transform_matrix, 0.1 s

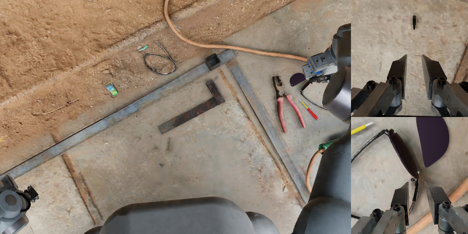R 485 -492 15, 0 0 -100, 97 25 0, 22. L 179 402 110, 12 8 -99, 58 -81 1, 18. Camera 91 -1 1436, 21 -2 -98, -9 -100 0
right matrix: -0.250 0.968 0.000 0.485 0.968 0.250 0.002 -0.492 0.002 0.000 -1.000 0.015; gripper: 0.022
left matrix: 0.805 0.581 0.121 0.179 0.576 -0.814 0.078 0.402 0.143 0.007 -0.990 0.110; gripper: 0.018

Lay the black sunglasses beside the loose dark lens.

right matrix: -0.250 0.968 -0.003 0.484 0.968 0.250 0.003 -0.491 0.004 -0.002 -1.000 0.025
left matrix: 0.805 0.581 0.121 0.179 0.576 -0.814 0.078 0.402 0.144 0.007 -0.990 0.110; gripper: 0.019
